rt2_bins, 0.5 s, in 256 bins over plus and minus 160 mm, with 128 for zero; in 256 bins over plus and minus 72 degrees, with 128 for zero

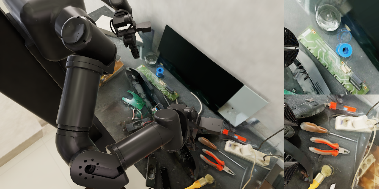R 185 -599 182, 22 -45 -87, -90 -43 0, 69. L 304 -43 156, 14 -25 -96, -66 -75 10, 4. Camera -115 -567 957, 30 35 -89, 75 -66 0

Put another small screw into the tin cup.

0 128 128 128 128 128 128 88 204 133 65 131 120 130 255
